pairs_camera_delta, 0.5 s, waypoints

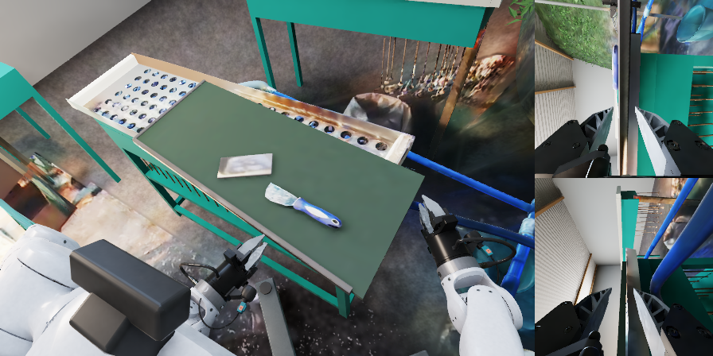R 363 60 756, -14 -76 64, 16 62 77, 33. L -16 149 771, 65 -63 43, 15 66 74, 34. Camera 744, -21 -59 -78

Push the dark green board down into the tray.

R: position x=-38 y=+92 z=-63 rotation rx=-0.5 ry=+0.3 rz=-0.1 grip=+1 | L: position x=-96 y=-46 z=+59 rotation rx=-13.1 ry=-9.9 rz=+1.2 grip=+1
